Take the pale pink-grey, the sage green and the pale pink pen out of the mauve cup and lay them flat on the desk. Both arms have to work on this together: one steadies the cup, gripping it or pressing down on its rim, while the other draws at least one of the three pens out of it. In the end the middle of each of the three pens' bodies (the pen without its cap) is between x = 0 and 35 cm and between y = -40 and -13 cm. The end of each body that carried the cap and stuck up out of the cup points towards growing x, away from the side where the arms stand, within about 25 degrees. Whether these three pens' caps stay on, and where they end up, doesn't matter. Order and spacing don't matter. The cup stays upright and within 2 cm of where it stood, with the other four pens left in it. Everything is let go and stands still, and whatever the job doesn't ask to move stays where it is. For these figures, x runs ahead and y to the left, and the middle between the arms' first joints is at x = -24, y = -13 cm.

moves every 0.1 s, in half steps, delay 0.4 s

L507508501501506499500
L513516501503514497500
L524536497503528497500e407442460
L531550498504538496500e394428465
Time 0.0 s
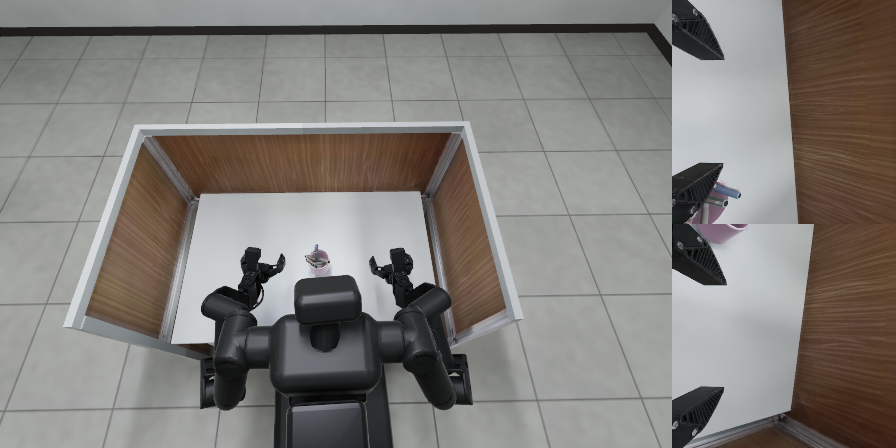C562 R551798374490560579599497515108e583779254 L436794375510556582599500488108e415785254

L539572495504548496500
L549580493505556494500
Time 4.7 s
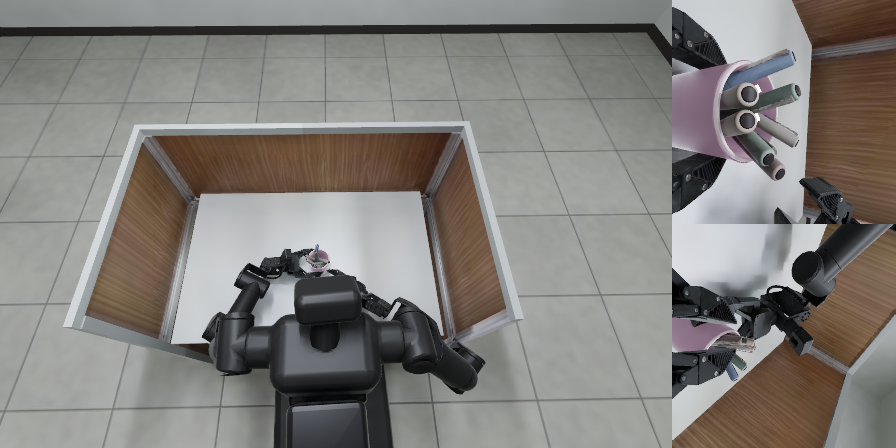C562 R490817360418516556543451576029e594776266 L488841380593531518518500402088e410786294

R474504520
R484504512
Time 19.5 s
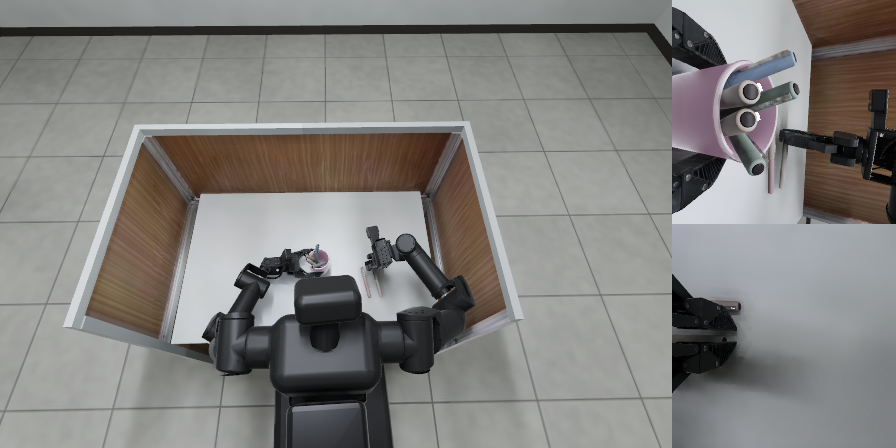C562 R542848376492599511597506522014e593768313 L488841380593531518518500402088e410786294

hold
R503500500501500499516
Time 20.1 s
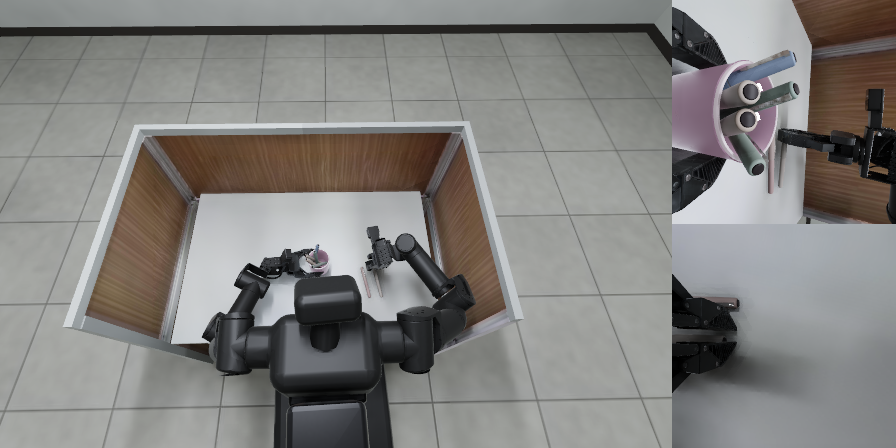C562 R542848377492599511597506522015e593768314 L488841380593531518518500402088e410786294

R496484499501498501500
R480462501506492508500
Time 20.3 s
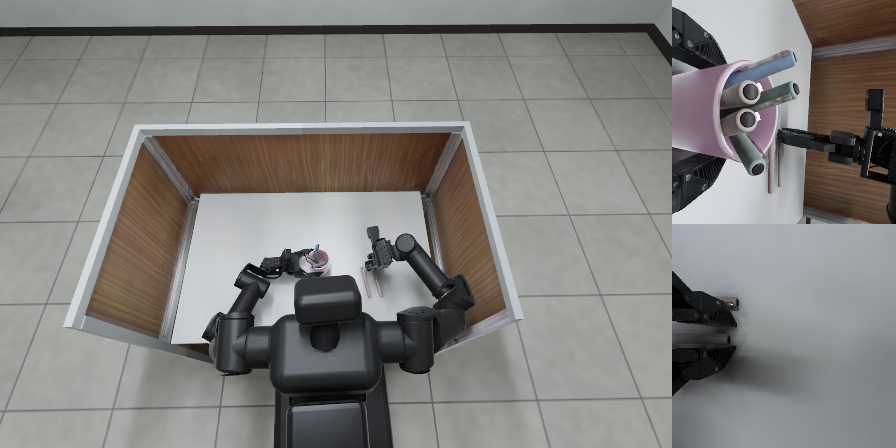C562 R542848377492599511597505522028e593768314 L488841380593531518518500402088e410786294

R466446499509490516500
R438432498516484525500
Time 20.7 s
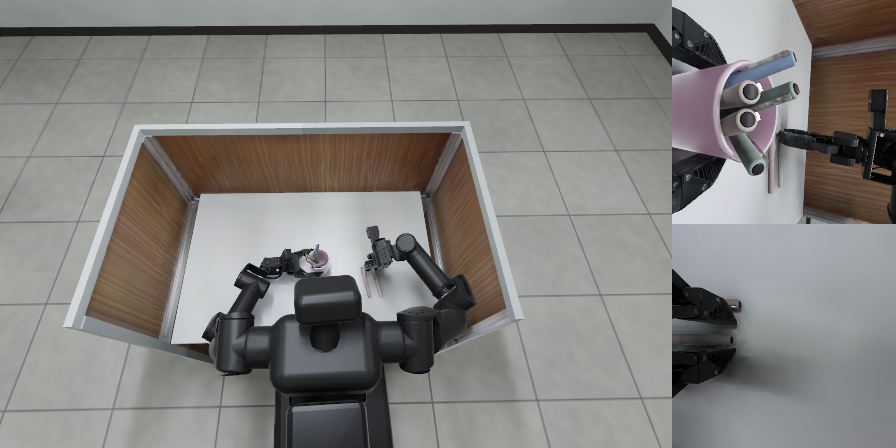C562 R540844376490599512597507525029e594767313 L488841380593531518518500402088e410786294

R397430489536482532506
R388436481539482532510
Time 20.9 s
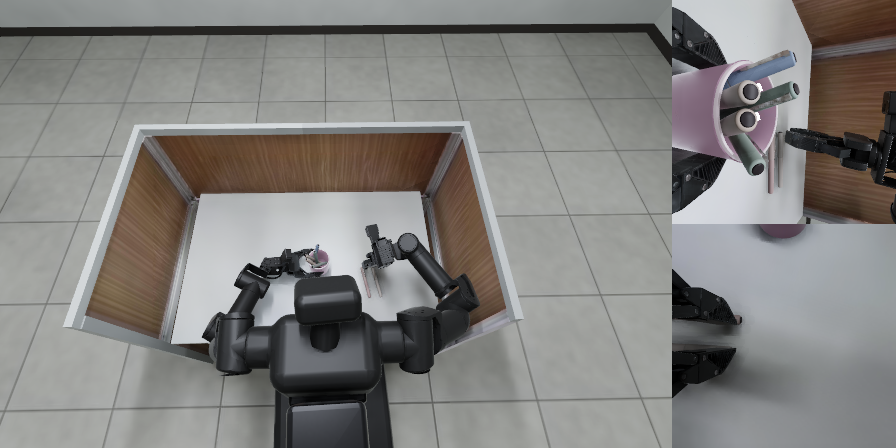C562 R534838376480597516594514530029e597766311 L488841380593531518518500402088e410786294

R390438480543484530507
R394444478546486527511
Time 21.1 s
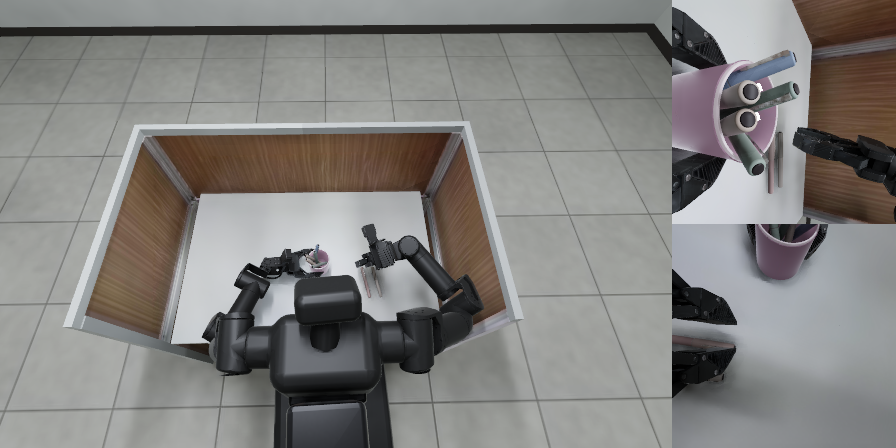C562 R524829377468591525590521539030e598766308 L488841380593531518518500402088e410786294

R398452476547486523508
R415468475541488517505
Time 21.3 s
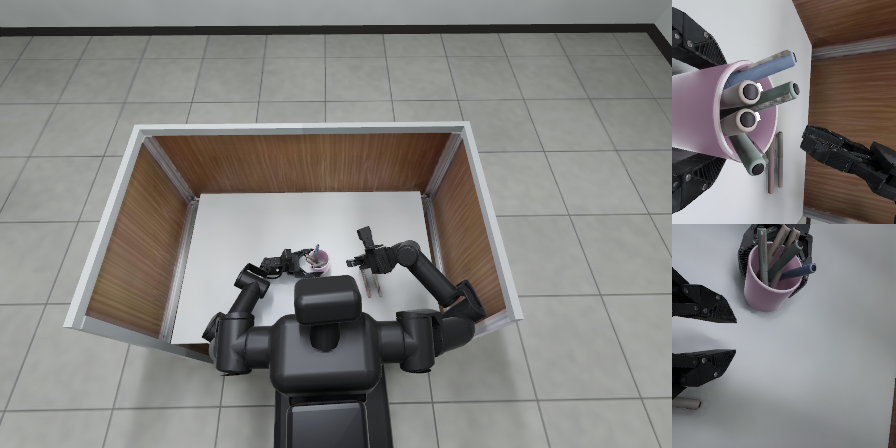C562 R516824376459585533586524546034e599767304 L488841380593531518518500402088e410786294

R429480477538488512500e486520456
R455492484526492504500
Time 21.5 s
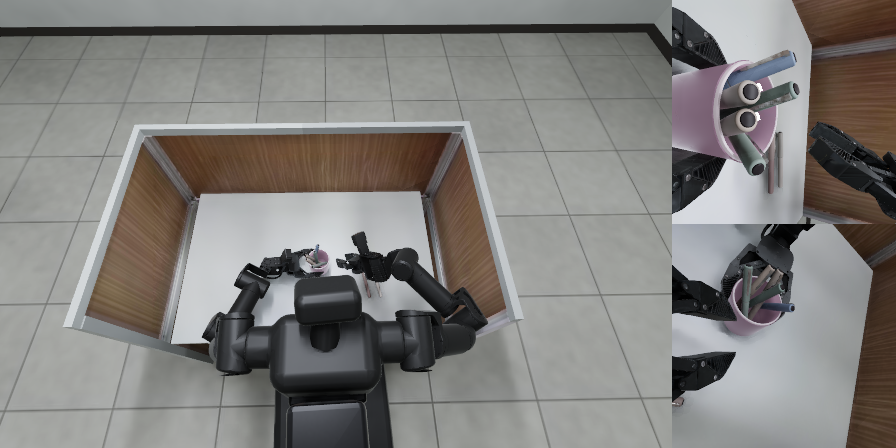C562 R503816377447570548580522556041e599771296 L488841380593531518518500402088e410786294

R472500486514494502500
R487498497509496502500
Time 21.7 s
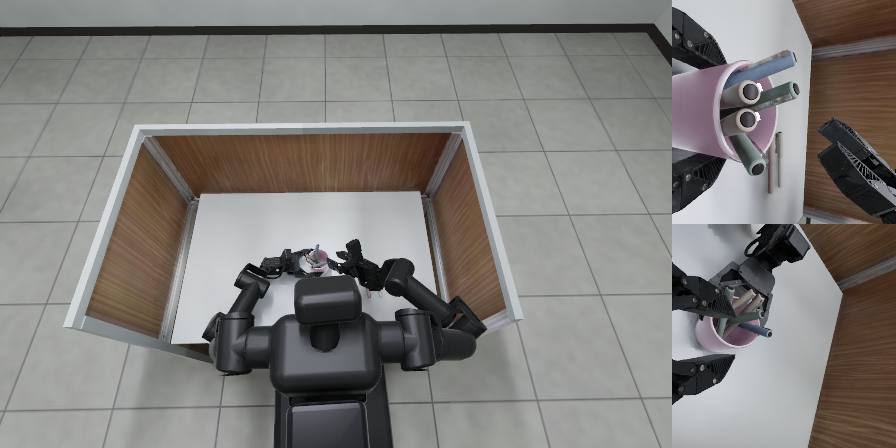C562 R494812376441557557576517563046e598773290 L488841380593531518518500402088e410786294

R496504496
hold
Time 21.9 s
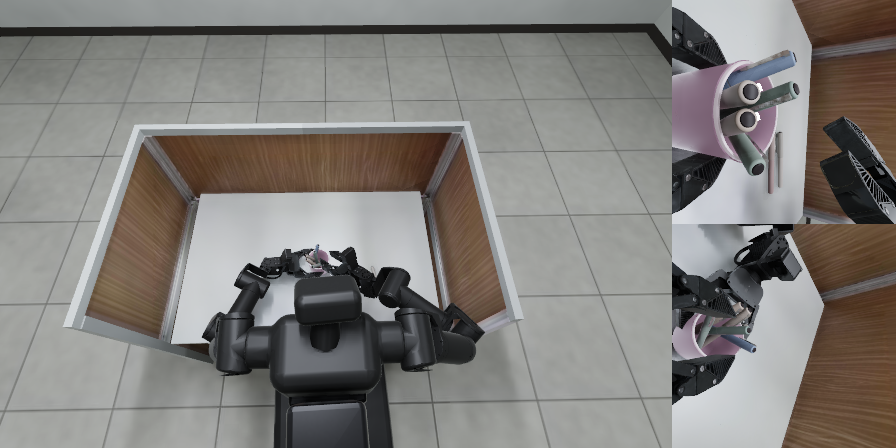C562 R489811374438550561574511567046e598774287 L488841380593531518518500402088e410786294

hold
hold
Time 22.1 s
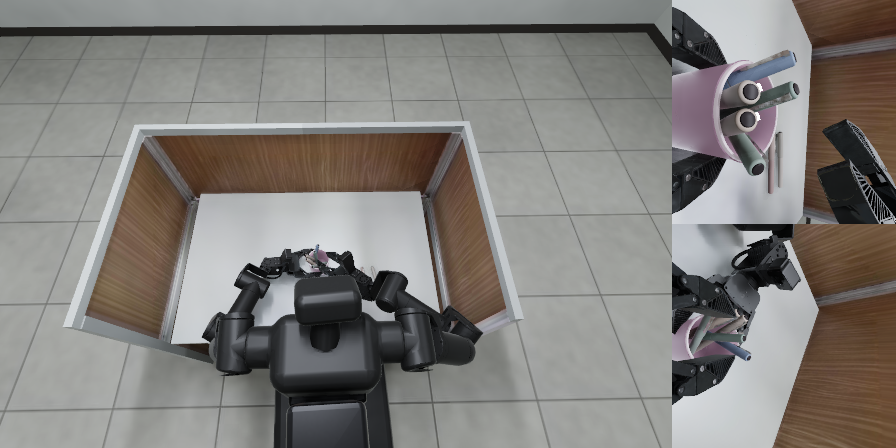C562 R487810374437547561573509568046e597775286 L488841380593531518518500402088e410786294

R495502503500500500479
R491506508499502501480
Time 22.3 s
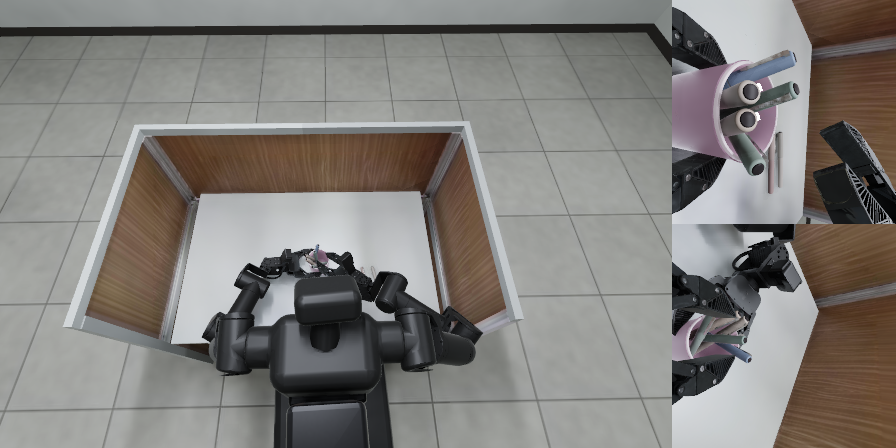C562 R487811374437547561573509568046e597775286 L488841380593531518518500402088e410786294

R481512518499502501485
R476516527499502501495
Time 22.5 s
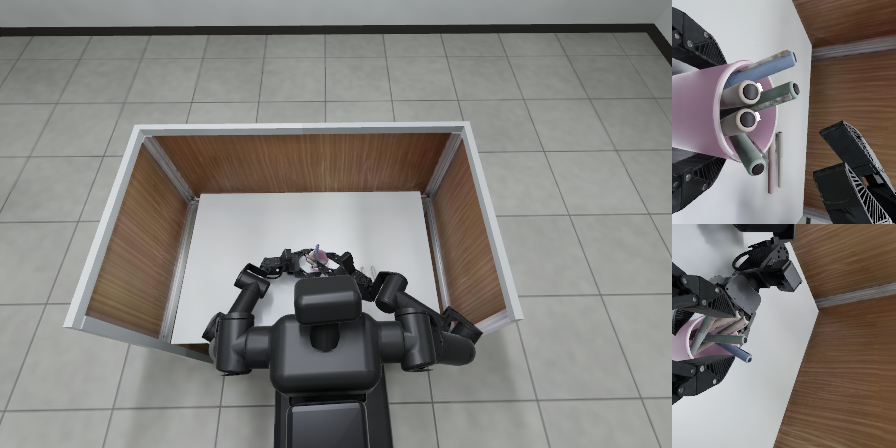C562 R487811374437547561573509568046e597775286 L488841380593531518518500402088e410786294

R471518530
R469520532
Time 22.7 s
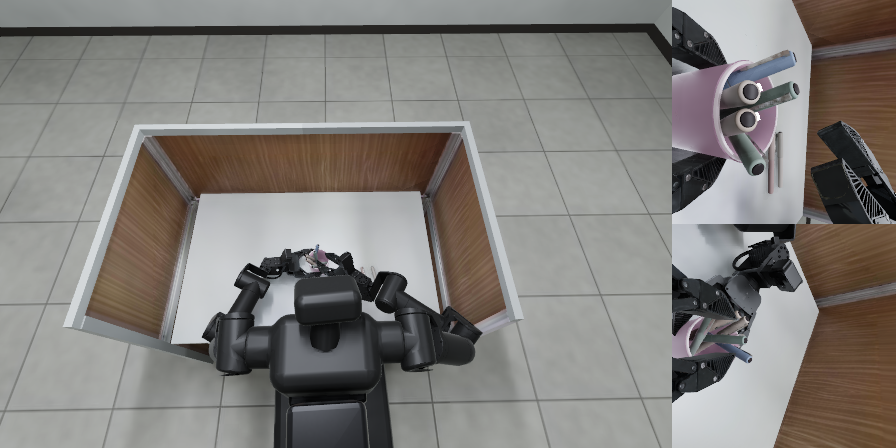C562 R487811374437547561573509568036e596775287 L488841380593531518518500402088e410786294

R472518526
R477512523
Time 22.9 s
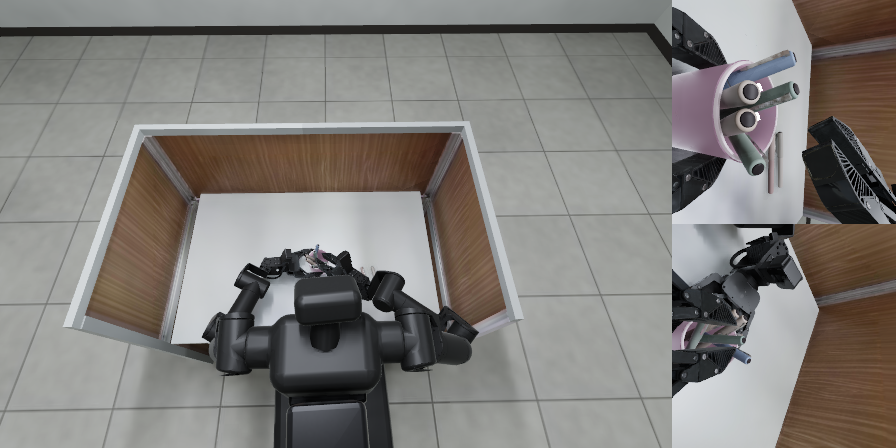C562 R484813377437547562573510567027e593777288 L488841380593531518518500402088e410786294

R484506515
R491502510
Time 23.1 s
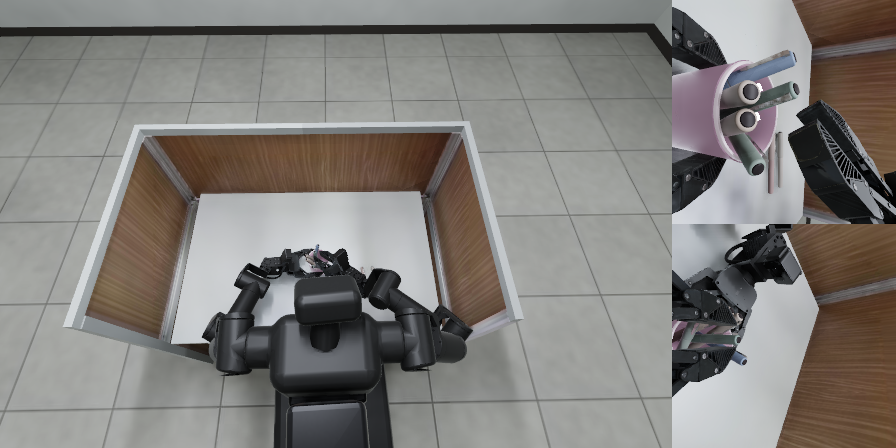C562 R482815379437547562573510567026e590779290 L488841380593531518518500402088e410786294

R495500506500500500474
R497498503500500500474
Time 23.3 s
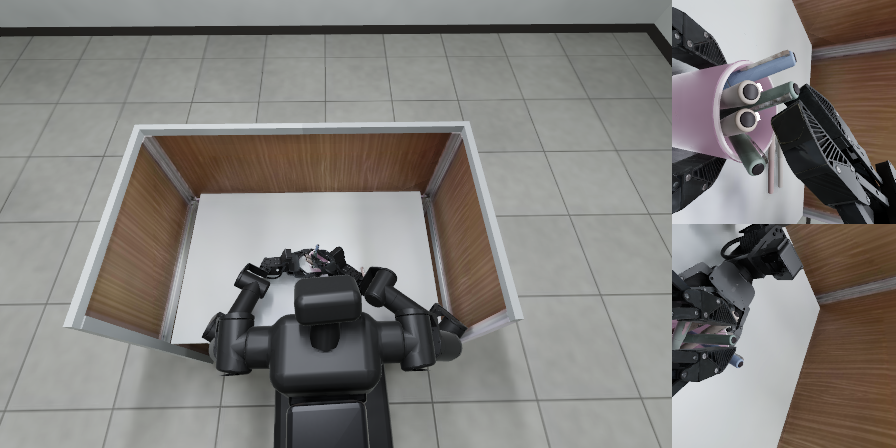C562 R479818382437547562573510567026e587781292 L488841380593531518518500402088e410786294

R499496501500500500483
R499496501500500500485
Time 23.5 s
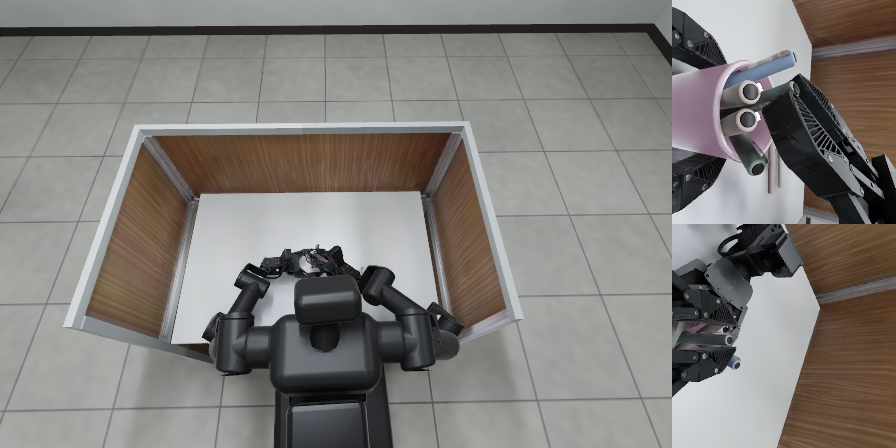C562 R478818383437547562573510567026e586781293 L488841380593531518518500402088e410786294

R496486504500500500485
R496476507500500500485
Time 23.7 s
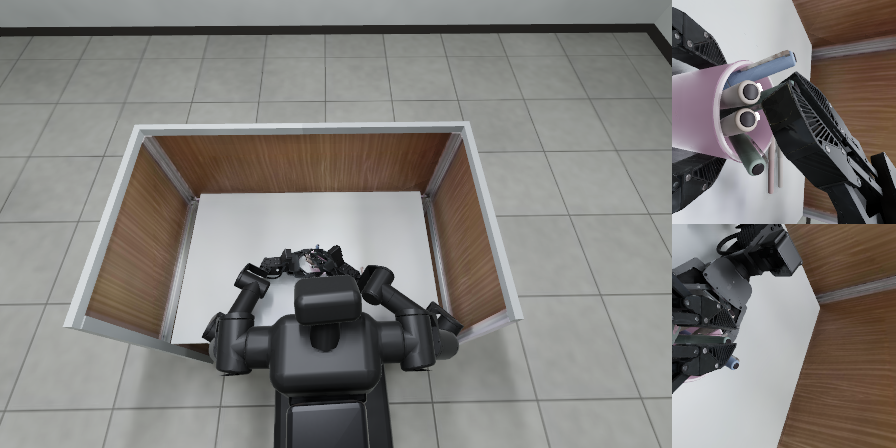C562 R478818383437547562573510567016e586781293 L488841380593531518518500402088e410786294

R494444516
R492418525
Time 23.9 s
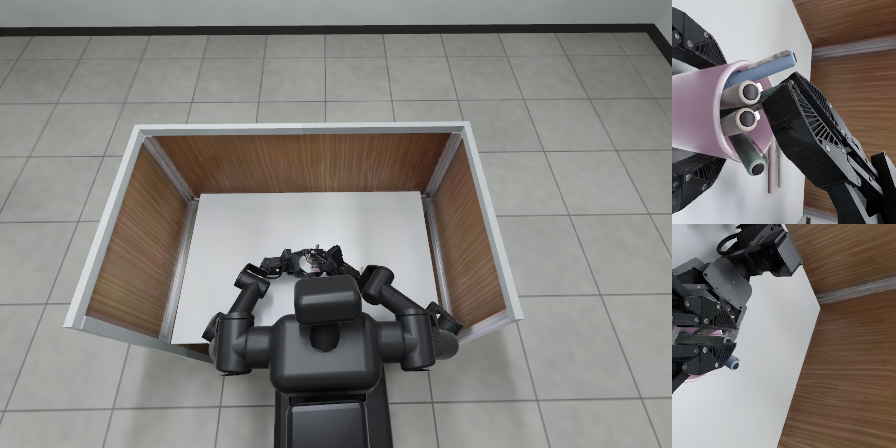C562 R478818383437548561573510567016e585781293 L488841380593531518518500402088e410786294

R489392533
R489386536
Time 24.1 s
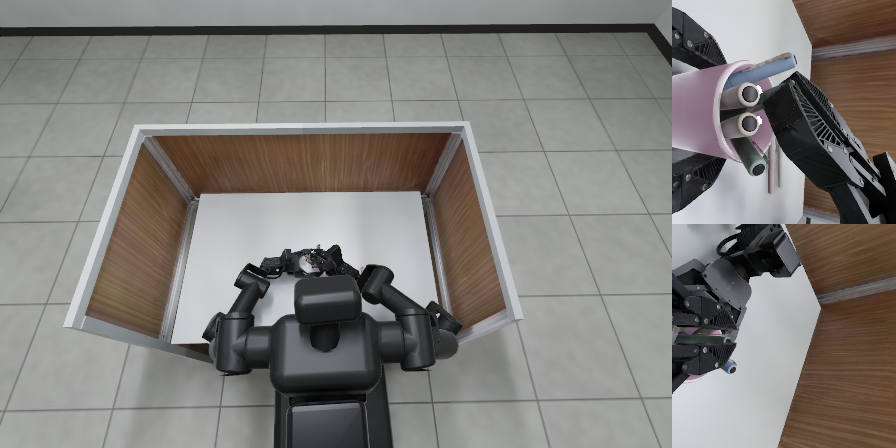C562 R477817383437548561573511567016e585781294 L488841380593531518518500402088e410786294

R492408530
R493432523
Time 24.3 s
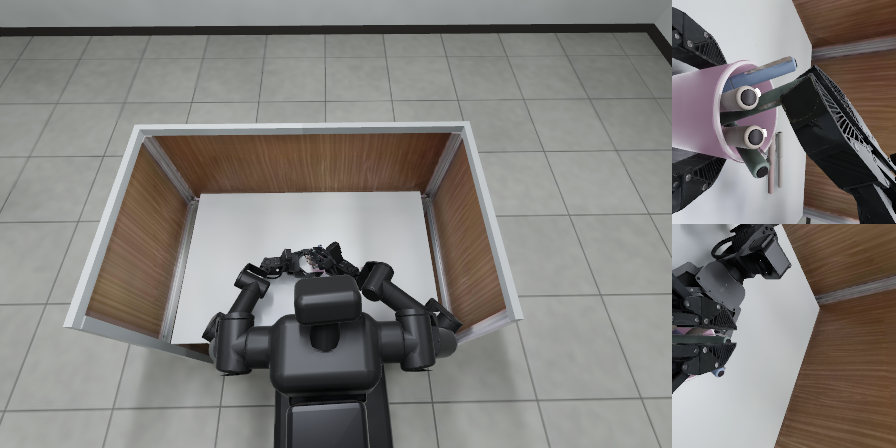C562 R477810385437549560573511567016e584781297 L488841380593531518518500402088e410786294

R498468511e484504509
R499484507e490504499
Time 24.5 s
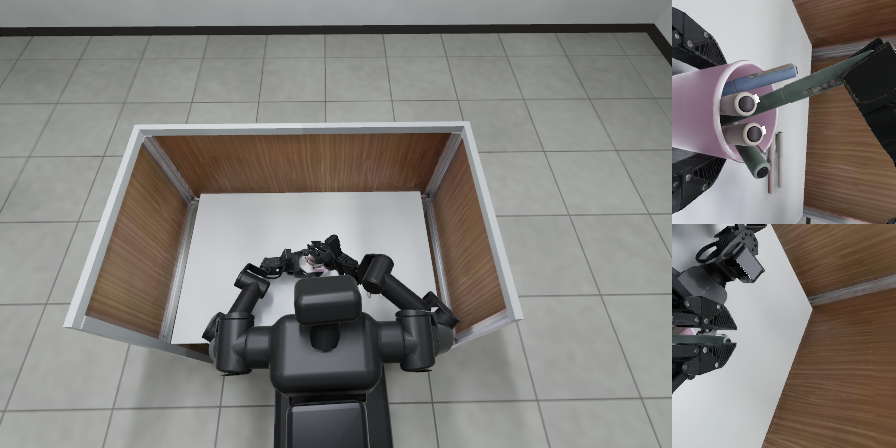C562 R476802387437549560573511567016e582781301 L488841380593531518518500402088e410786294

hold
hold
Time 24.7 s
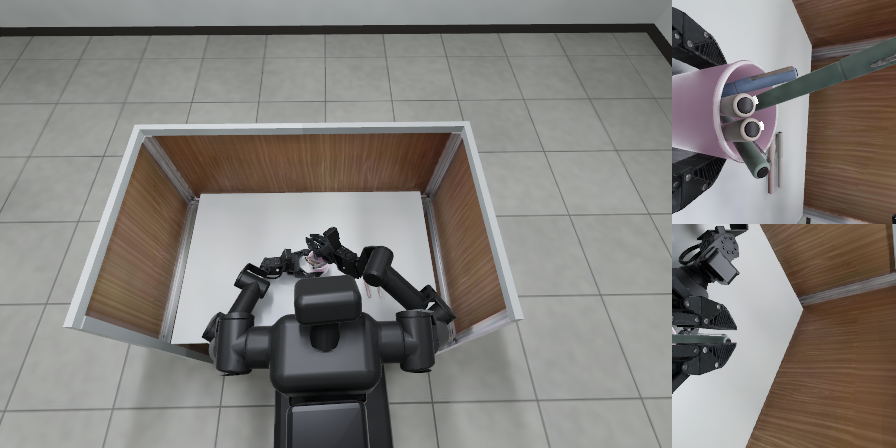C562 R475794390437548561573511567016e579781305 L488841380593531518518500402088e410786294

hold
hold
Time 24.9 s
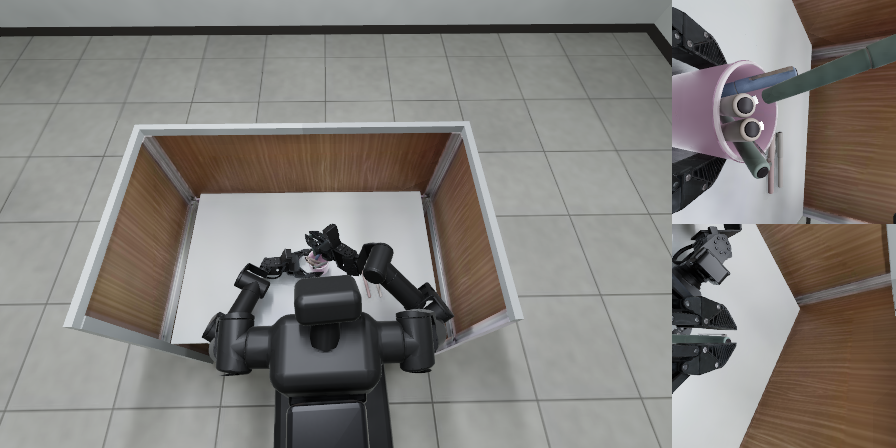C562 R475791391437548561573510567016e578781306 L488841380593531518518500402088e410786294

R510496495493498505490
R521492492486496509490
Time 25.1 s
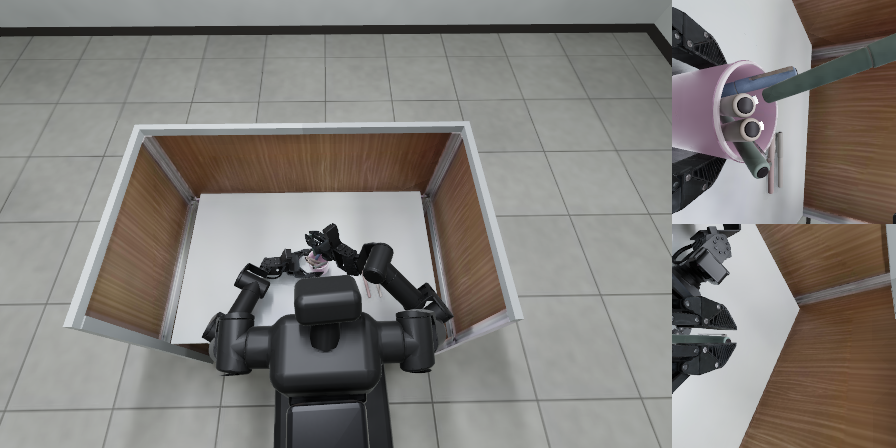C562 R475791391437548561573510567016e578781306 L488841380593531518518500402088e410786294

R550500486471498512490
R568510477458500511490
R587536481451506502490
R592556475444510491490
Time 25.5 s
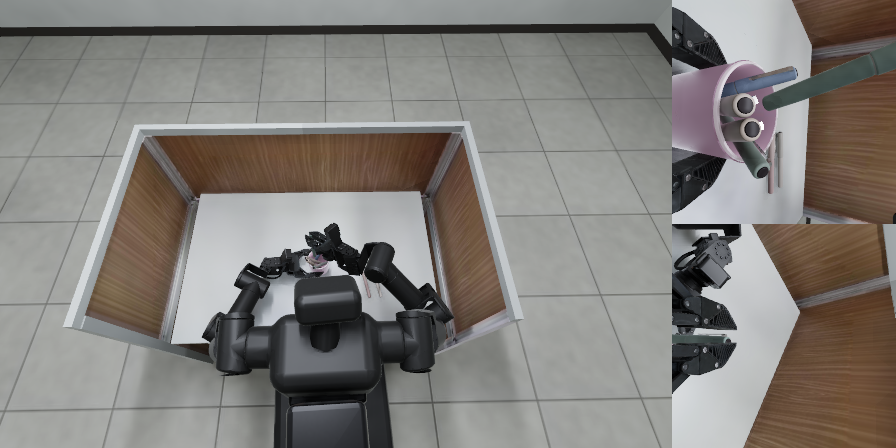C562 R475791390435548558572515568016e578781306 L488841380593531518518500402088e410786294

R584576481445512478490 L500500500500500500520
R576592487446510468490e538444566 L500500500500500500520
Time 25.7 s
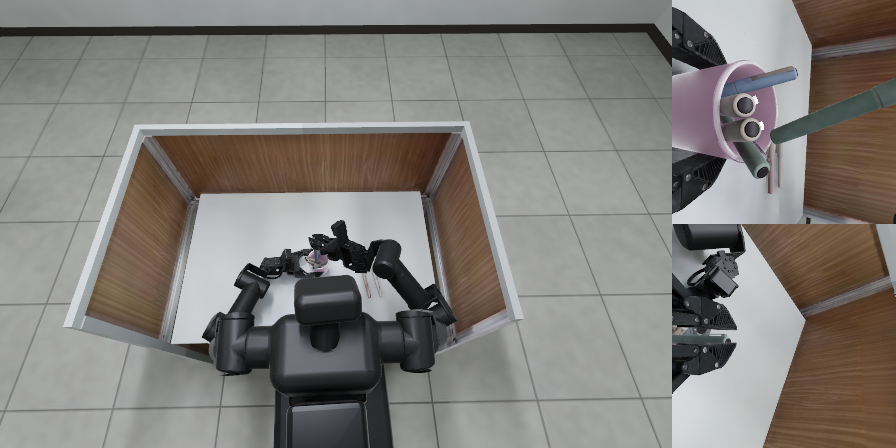C562 R480791386431552550569527567016e580780305 L488841380593531518518500402088e410786294

R571608486448506459490e533434577 L500500500500500500517
R576616493452504452490 L500500500500500500507
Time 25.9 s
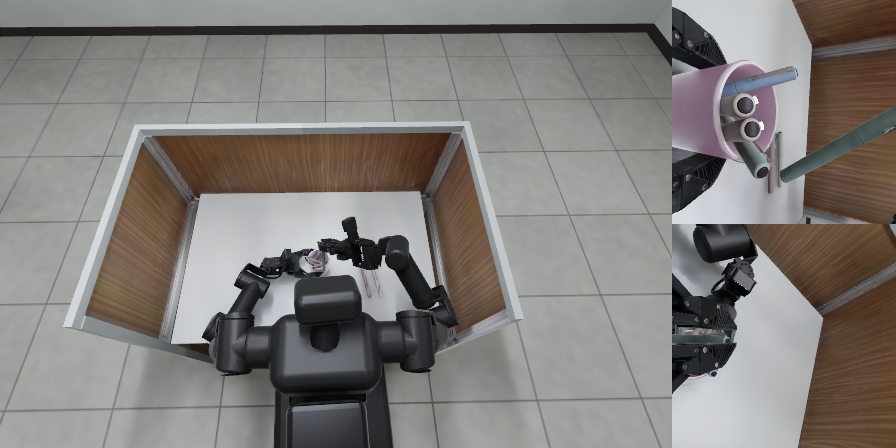C562 R491798381434565537572541556016e582779307 L488841380593531518518500402088e410786294

R566616492456506450490 L493498499
R561616495459508447490 L484494497
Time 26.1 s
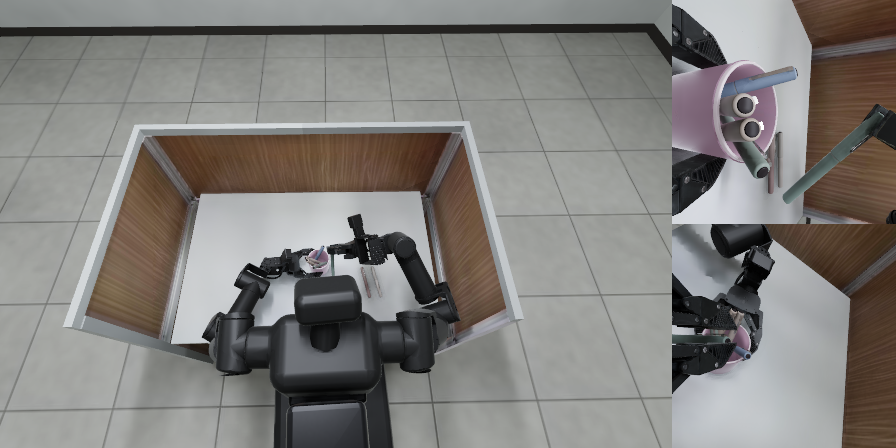C562 R498807378442578524578545544016e584775312 L488841380593531518518500402100e410786294

R544604493467506452490e445464571 L466490494
R534592498476506455490e439468563 L453486493
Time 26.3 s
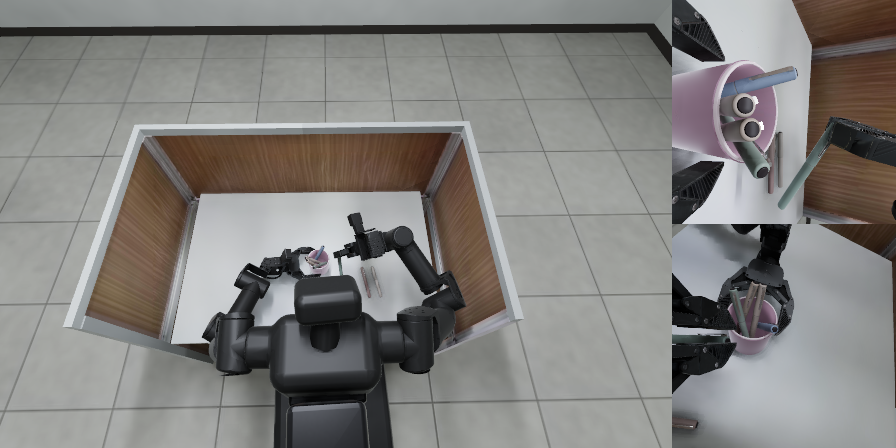C562 R504816377453587513584540537016e585770318 L488841380593531518518500402107e410786294

R524564503487504467490 L439480491
R510544501493502481490 L431474487
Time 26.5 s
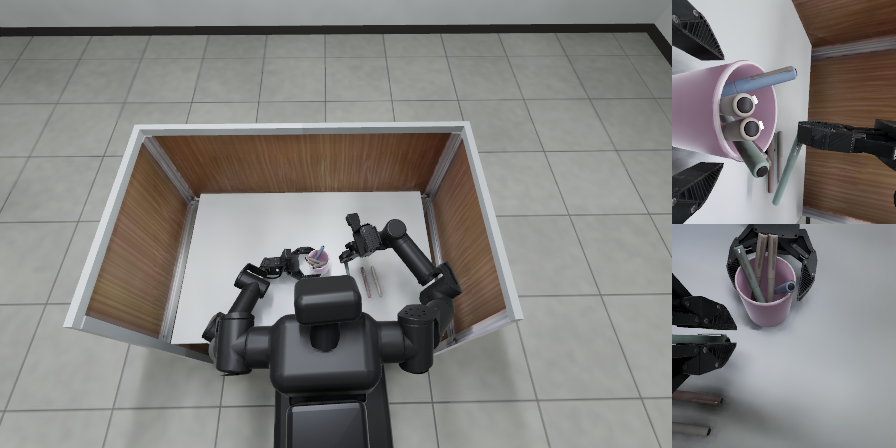C562 R513832376475597496593526527016e581766327 L487841380593531517518500402108e409785293

R506526502498502490490 L427468486
R501514501e499482513 L430460486
